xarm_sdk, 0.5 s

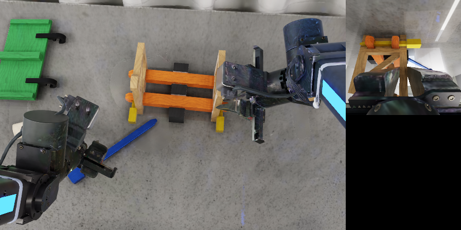R 466 -83 84, 4 72 -69, -100 6 1, 14. L 398 169 61, 56 -15 -82, 41 90 11, 42. Camera 163 2 834, 35 1 -94, 2 -100 0
right.set_servo_cartesian([465.7, -82.6, 84.3, 179.5, 46.0, -93.7])
right.set_gripper_position(140)
left.set_servo_cartesian([398.3, 168.8, 60.7, 172.2, 34.4, 151.0])
left.set_gripper_position(420)

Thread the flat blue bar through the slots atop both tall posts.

right.set_servo_cartesian([465.9, -82.4, 84.3, 179.6, 46.1, -93.6])
right.set_gripper_position(0)
left.set_servo_cartesian([364.2, 181.4, 52.1, 175.3, 16.3, 137.8])
left.set_gripper_position(421)
